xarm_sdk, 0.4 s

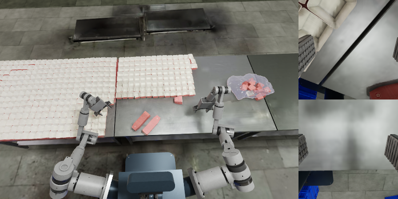R 445 -417 128, -4 -1 -100, -1 -100 1, 81. L 490 338 109, 5 -17 -98, 61 -77 17, 81. Camera 27 0 1256, 43 -1 -90, -4 -100 -1
right.set_servo_cartesian([444.7, -417.3, 127.7, 179.3, 2.3, -0.7])
right.set_gripper_position(850)
left.set_servo_cartesian([490.2, 338.4, 109.2, 170.3, 3.7, 37.7])
left.set_gripper_position(850)

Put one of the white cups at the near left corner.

right.set_servo_cartesian([444.4, -417.3, 127.7, 179.3, 2.3, -0.7])
left.set_servo_cartesian([546.8, 300.7, 96.4, 168.6, 10.2, 60.8])
